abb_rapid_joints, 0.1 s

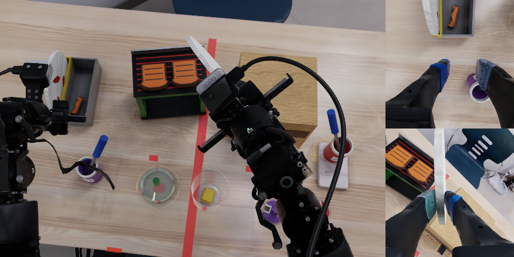R joints 17 17 -26 121 6 15 -64, 349 -25 308, 78 38 -49, 60 -68 42, 7. L joints -10 -25 -13 89 -26 -9 79, 322 291 151, 43 1 -90, 5 -100 2, 29. Camera 54 -10 899, 34 4 -94, 12 -99 0
T_ROB_R: MoveAbsJ [17.2,17.1,-26.4,120.6,5.9,15.1,-64.4], vmax, fine, tool0;
T_ROB_R: g_MoveTo 7.2;
T_ROB_L: MoveAbsJ [-10.4,-25.1,-12.7,89.1,-26.1,-9.0,78.5], vmax, fine, tool0;
T_ROB_L: g_MoveTo 29.2;

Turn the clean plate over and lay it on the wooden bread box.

T_ROB_R: MoveAbsJ [17.2,16.1,-24.1,121.4,8.8,14.0,-65.9], vmax, fine, tool0;
T_ROB_R: g_MoveTo 0.0;
T_ROB_L: MoveAbsJ [-4.7,-25.8,-11.8,96.3,-27.6,-5.3,78.9], vmax, fine, tool0;
T_ROB_L: g_MoveTo 29.8;
